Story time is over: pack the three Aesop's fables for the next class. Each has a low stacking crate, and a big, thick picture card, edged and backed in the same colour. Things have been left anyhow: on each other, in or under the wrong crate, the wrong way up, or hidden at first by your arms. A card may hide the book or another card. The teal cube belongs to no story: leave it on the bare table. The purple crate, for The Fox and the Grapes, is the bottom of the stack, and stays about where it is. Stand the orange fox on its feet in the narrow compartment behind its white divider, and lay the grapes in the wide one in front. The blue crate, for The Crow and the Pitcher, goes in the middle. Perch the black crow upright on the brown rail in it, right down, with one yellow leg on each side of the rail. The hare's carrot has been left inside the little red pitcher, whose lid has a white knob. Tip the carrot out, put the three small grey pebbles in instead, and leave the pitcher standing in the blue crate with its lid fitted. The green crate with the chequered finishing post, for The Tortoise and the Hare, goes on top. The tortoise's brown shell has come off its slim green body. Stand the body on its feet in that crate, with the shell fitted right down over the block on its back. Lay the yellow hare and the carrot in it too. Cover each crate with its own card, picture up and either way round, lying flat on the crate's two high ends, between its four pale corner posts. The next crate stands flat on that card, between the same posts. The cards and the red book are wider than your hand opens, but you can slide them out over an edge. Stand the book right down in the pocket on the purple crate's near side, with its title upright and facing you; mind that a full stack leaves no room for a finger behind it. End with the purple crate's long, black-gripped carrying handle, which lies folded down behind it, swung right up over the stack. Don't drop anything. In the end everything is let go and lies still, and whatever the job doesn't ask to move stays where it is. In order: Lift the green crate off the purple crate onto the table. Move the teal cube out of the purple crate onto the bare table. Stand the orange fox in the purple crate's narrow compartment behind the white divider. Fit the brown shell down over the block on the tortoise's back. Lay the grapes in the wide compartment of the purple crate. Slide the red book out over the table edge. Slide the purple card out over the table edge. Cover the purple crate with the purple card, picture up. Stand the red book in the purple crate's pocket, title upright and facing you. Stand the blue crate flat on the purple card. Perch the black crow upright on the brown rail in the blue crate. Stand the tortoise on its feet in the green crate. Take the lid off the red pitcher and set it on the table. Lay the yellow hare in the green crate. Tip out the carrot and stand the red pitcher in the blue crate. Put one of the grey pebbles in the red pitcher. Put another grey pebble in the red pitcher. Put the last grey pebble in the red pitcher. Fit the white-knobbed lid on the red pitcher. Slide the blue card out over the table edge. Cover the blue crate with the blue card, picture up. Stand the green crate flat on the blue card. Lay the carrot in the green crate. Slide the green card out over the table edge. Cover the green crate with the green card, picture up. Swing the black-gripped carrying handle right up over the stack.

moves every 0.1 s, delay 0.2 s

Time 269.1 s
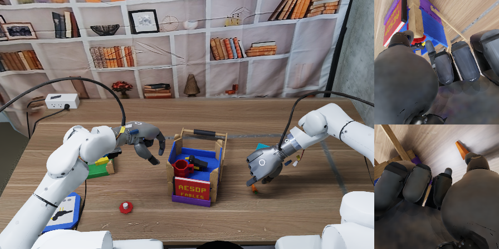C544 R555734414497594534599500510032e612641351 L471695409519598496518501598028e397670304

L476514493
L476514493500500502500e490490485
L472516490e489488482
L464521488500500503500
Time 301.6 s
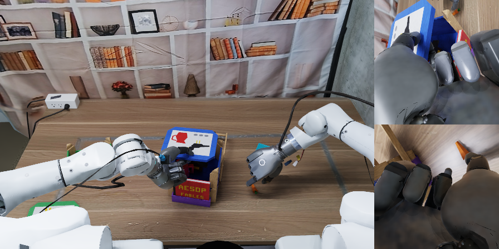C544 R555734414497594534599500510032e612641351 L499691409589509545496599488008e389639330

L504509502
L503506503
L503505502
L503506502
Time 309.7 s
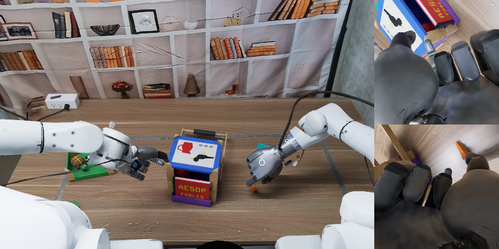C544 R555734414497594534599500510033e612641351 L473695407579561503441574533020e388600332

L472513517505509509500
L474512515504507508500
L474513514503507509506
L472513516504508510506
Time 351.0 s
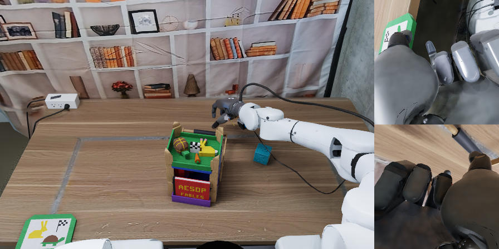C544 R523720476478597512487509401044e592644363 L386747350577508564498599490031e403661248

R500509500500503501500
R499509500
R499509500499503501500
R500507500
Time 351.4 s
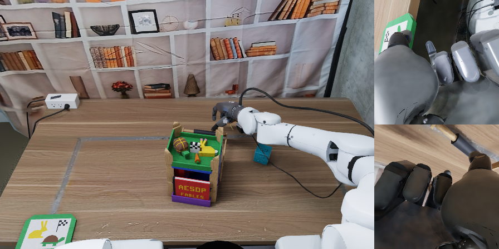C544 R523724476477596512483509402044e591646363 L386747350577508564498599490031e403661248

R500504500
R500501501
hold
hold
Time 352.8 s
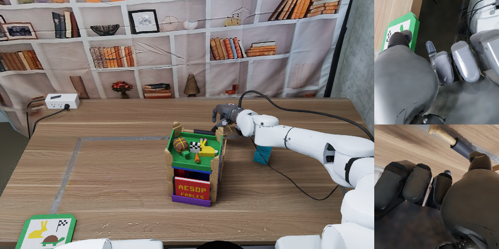C544 R523725476476596512481508402044e590647363 L386746352577508564498600490031e403661250

L501501506500501500500
L501501507
L501501508
L501501508
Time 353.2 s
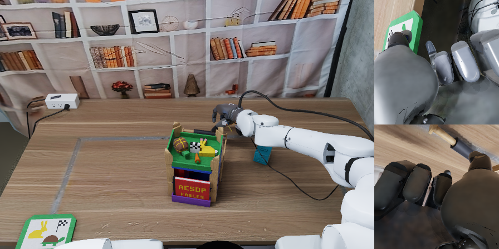C544 R523725476476596512481508402044e590647363 L386746355577508563498600490031e402662252

L501502508
L501501506
L501501506
L501502507
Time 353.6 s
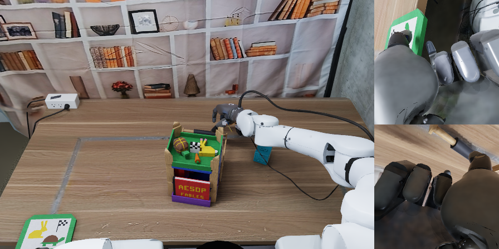C544 R523725476476596512481508402044e590647363 L386746357577508563498600491031e401663254

L501501508
L501501508
L500501508
L501501506
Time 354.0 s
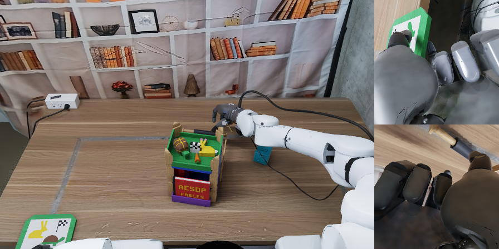C544 R523725476476596512481508402044e590647363 L386746360577508563498600491031e401664256

L501501503500500500467
L501502501500500500467
L501502501500500500495
L501501501500500500495
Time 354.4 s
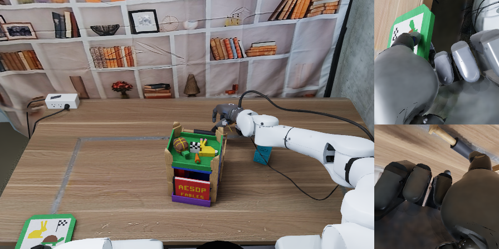C544 R523725476476596512481508402044e590647363 L386746361577508563498600490007e400664257

L501501501500500500495
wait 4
L500483500
L500466500
L498448501500501501495
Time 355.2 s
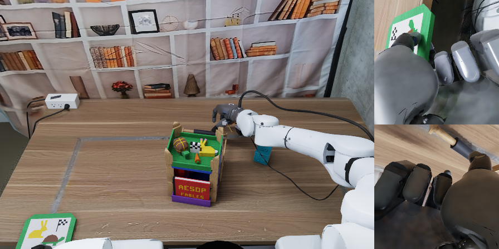C544 R523725476476596512481508402044e590647363 L386743361577508563499599490007e400663256

L497441500500502501495
L498437501500503502495
L498437502501503502495e485470492
L506440508505502502495e488473491
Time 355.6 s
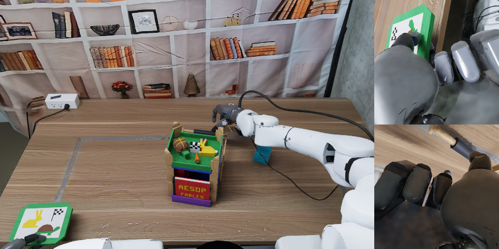C544 R523725476476596512481508402044e590647363 L387721362579507561499599490007e398657252

L512448510506503502495
L526457518510503501495
L533463527514502500495
L535472528514502499495e504501494
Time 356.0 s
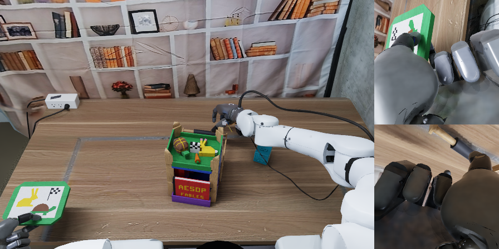C544 R523725476476596512481508402044e590647363 L392703367580503560497600498007e396652250

L532481525513502499495e501497495
L529491518510502500495
L521495511506502499495
L521491514507502499495
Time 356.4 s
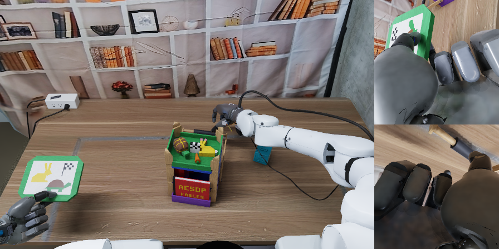C544 R523725476476596512481508402044e590647363 L405694378581491557498599517007e399655249

L525487520510501500495
L531485522512502499495
L522489515508502499495
L522489515507502499495
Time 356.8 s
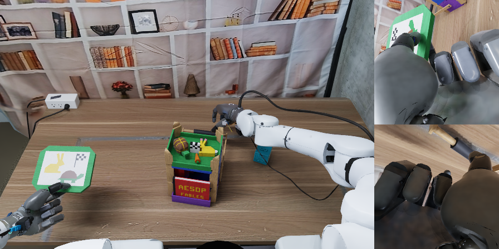C544 R523725476476596512481508402044e590647363 L412691384582486555498596528007e401659250

L526487519509501499495
L532484521511502499495
L523488514507502499495
L523488513506501499495
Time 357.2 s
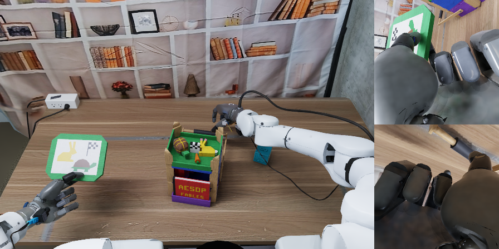C544 R523725476476596512481508402044e590647363 L423687392583479551499592539007e404665253

L527487516506501499495
L534485518507502499495
L524488513505502500495
L525488512504501499495
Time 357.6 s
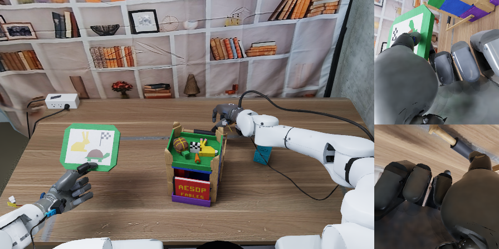C544 R523725476476596512481508402044e590647363 L432683398584475549500589546007e406669256

L529487514503501500495
L536484515504502499495
L525487510503502500495
L526488508501502500495
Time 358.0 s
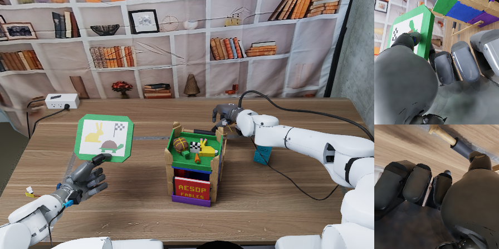C544 R523725476476596512481508402044e590647363 L441680403584474547500588548007e407673261

L530488509499501500495
L538484510499502500495
L527487507
L527487505498502501495
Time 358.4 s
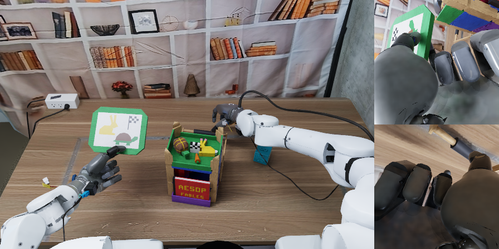C544 R523725476476596512481508402044e590647363 L453677407584474547501588547007e408677268

L532489505494502502495
L539485505494503502495
L527486505497502501495
L527487503495502501495
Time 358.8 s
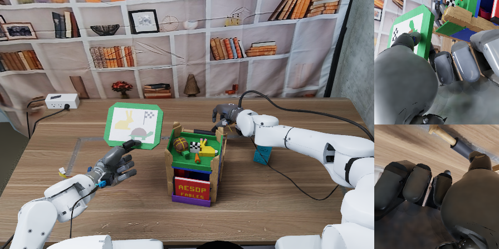C544 R523725476476596512481508402044e590647363 L463675409585479548500592539007e408679276

L532489501490501502495
L539486501489502503495
L524487502495502502495e464468532
L522493501494502504495
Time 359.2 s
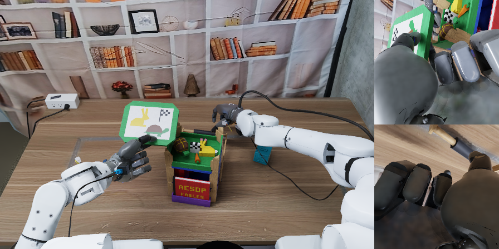C544 R523725476476596512481508402044e590647363 L475671410586485549502597525007e403675290

L531494499488501503495
L529496498489502506495e460397563
L526494501490501507495e483406565
L532489502488501505495
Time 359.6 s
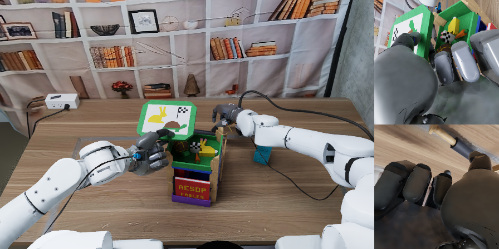C544 R523725476476596512481508402044e590647363 L486670409587494549501599511007e387652307

L533488502487500504495e508405572
L535496502483499505495e518405577
L536505501481499507495e526406578
L534511501480499509495e532411574
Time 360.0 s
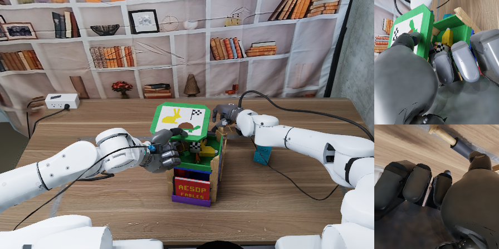C544 R523725476476596512481508402044e590647363 L498669409589498546502600500007e386633326

L520512503485498510495e528418558
L506519505490498511495e522432541
L496521507495498510495e516449525
L492516508500499506495e509470511
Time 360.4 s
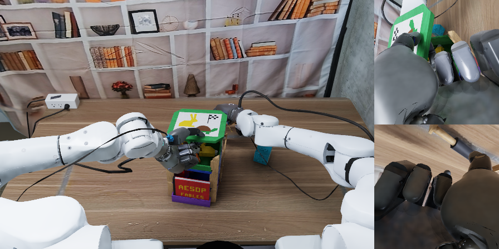C544 R523725476476596512481508402044e590647363 L507672408589507545500599485007e390621338

L496510505
L499508502
L500508501
L500508501e504490504
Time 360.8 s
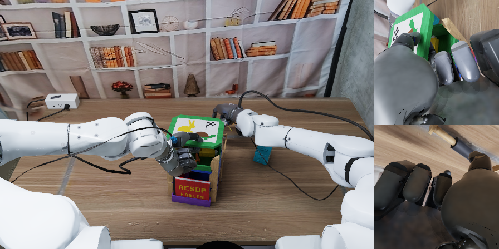C544 R523725476476596512481508402044e590647363 L505678409588512545494599485007e393611343

L501508500e505487505
L499506501
L500503502
hold
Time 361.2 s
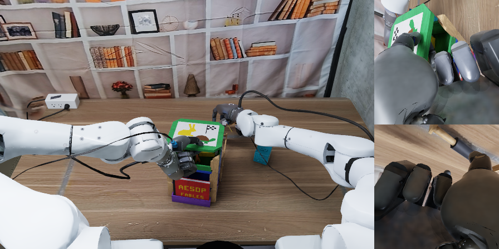C544 R523725476476596512481508402044e590647363 L505682409588512545494599484007e394609345

Le502494502
Le502494501
L500498502
L500498502
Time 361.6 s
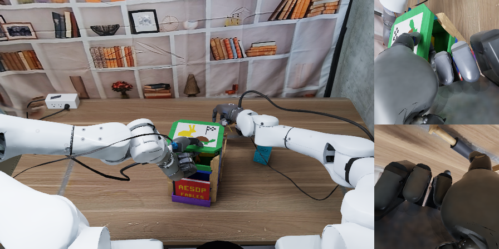C544 R523725476476596512481508402044e590647363 L505682409588512545494599484007e395609345

hold
hold
hold
hold
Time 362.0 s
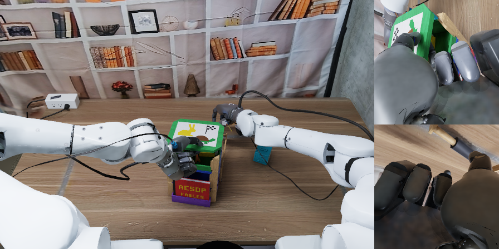C544 R523725476476596512481508402044e590647363 L505681410588512545495599485007e395608345

hold
hold
L499501499500501501495
L498501499501501502495
L498504499
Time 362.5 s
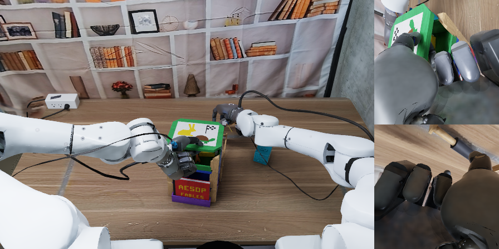C544 R523725476476596512481508402044e590647363 L505682410588512545494599485007e395608345

L499506499e505490504
L500506498e506488505
L499506500
L499506501
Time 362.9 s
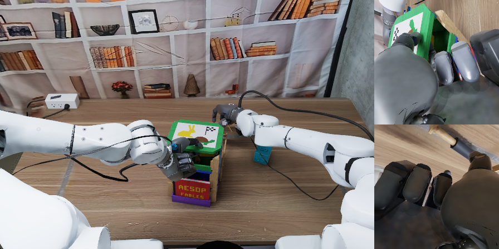C544 R523725476476596512481508402044e590647363 L505684409589513545493599485007e396606346

L500506499
L500507498e505494504
L500508499e506493505
L499506500
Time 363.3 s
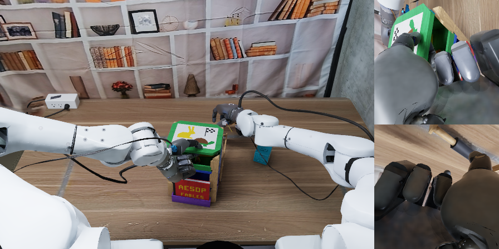C544 R523725476476596512481508402044e590647363 L505685409588512545494599485007e397605347

L499504501
L500504500
L500504500
L500505499e504496503
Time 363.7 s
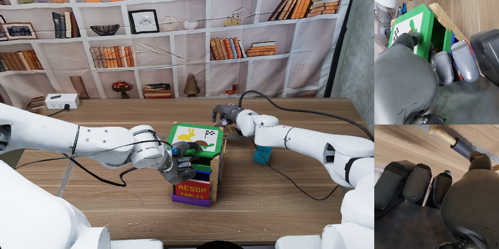C544 R523725476476596512481508402044e590647363 L505687410588513545493599486007e398603348

L500504499e504495503
L499502499
L499502499
L500502499
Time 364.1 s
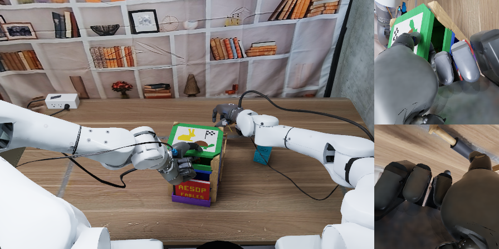C544 R523725476476596512481508402044e590647363 L505688410588513545493599486007e399602349

L500502498
L500501498
L500501499
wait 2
L500501499500500500514
L500501499500500500514
L500501499500500500509
hold
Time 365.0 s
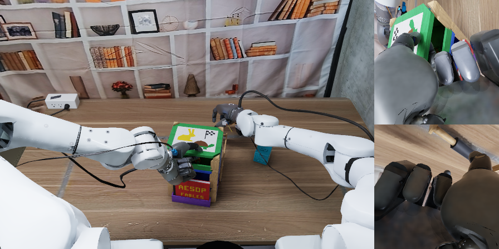C544 R523725476476596512481508402044e590647363 L504688409588513545493599486015e399602349

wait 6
R498506501 L498500493
R497512501 L497500487
R497515501 L495501483
R498516501 L495500484
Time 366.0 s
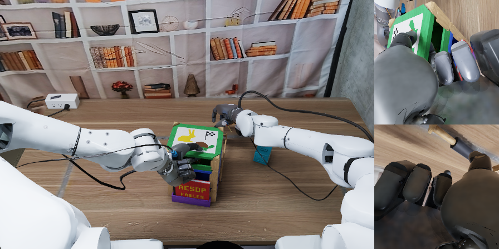C544 R522727477476596512481508402044e588648363 L504688407589513545493599486016e398603348

R498514502 L483499484502504503506
R498513501 L471497484504508506506e479485470
R500508500 L476498492502505505500e487485479
R500507500 L475496499504506505508
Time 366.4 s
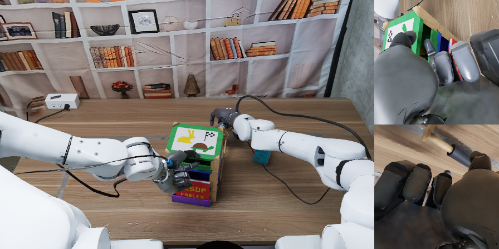C544 R520733477476596512481508402044e584650364 L498689399591516539487599489020e393601340

R499508501 L468494502506510507507
R499508501 L468497504504507506500
R500508500 L469494511505507506515
R500509501 L466494513506510507515
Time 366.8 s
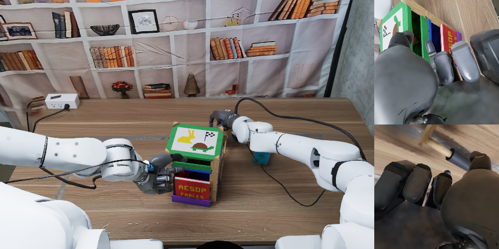C544 R520735478476596512481508402044e582652364 L488688398594522527478597497030e387597330

R499508501 L469494514505508506508
R499505500 L469493516505507506514e491505480
L467494517506510507514e492507481
L470494518505508506507
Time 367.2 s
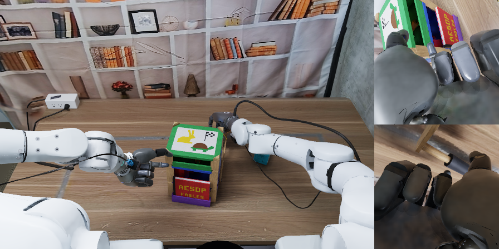C544 R519737478476596512481508402044e580653364 L478687400594529516469595507046e385596323

R501500500500500500460 L470493519505508506514
R501500500500500500460 L468494517506510507514
R501500500500500500484 L470495516505507506507e497504492
R501500500500500500485 L471495516505508506513e497506493
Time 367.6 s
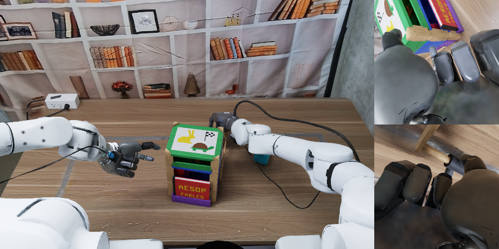C544 R519737478476596512481508402018e580653364 L466686406592538504462590519064e383597318

R501500500500500500485 L471495516505509506513
L472495515504507505506
L484496509502504503500
L487498507502503503500
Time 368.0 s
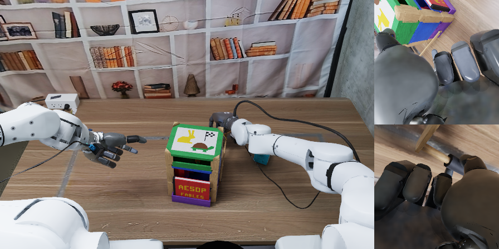C544 R519737478476596512481508402018e580653364 L455684411589546495457585530076e383597317

L486499506502504503500
L485498507502504503500
L487498506502503502500e499504498
L490498505501502502500e498505498
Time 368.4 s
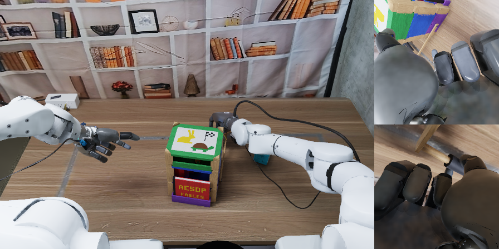C544 R519737478476596512481508402018e580653364 L449684413586551491455582536076e383597316

L492498505501501501500
L493498504501502501500
L492499504501502501500
L492499504501502501500
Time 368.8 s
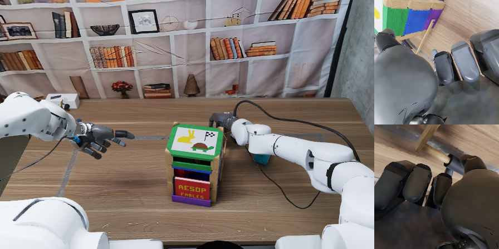C544 R519737478476596512481508402018e580653364 L446683415584553489455580539076e383597316

L495499503
L497499502
L498499501
hold
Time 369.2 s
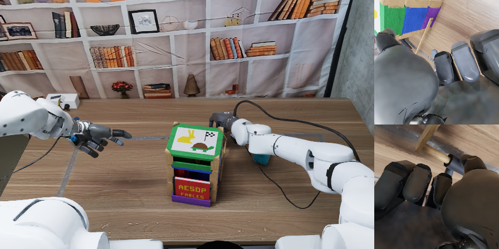C544 R519737478476596512481508402018e580653364 L445683415584554488455580540076e383597316

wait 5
R500488499497500501490
R500475498494500502490
R497465499493499502490
R494462498494499502490
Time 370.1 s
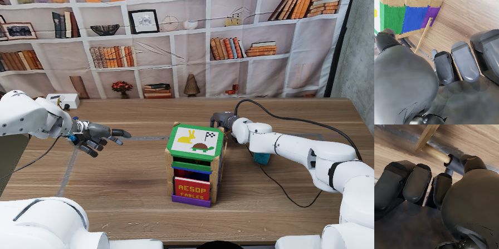C544 R521734477476597507480503402018e582650364 L444683415584553488455580540076e383597316

R494463496494499502490
R493464494494499503490
R493465492493499503490
R492465490493499502490
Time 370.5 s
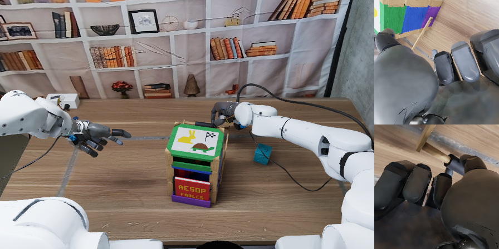C544 R520721475474596497480492402018e588642366 L444683415584553488455580540076e383597316

R492466488493499502490
R492467487494499503490
R491469485494500504490
R491470483494500504490
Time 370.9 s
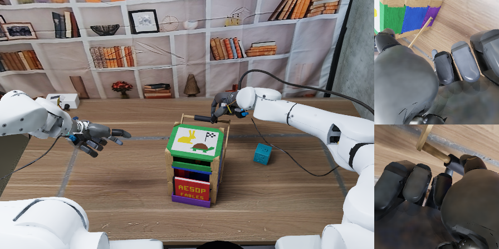C544 R519709470471595487481481404018e592635367 L444683415584553488455580540076e383597316

R491471481493499504490
R491472480493499505490
R491474478494500505490
R491475477494500504490
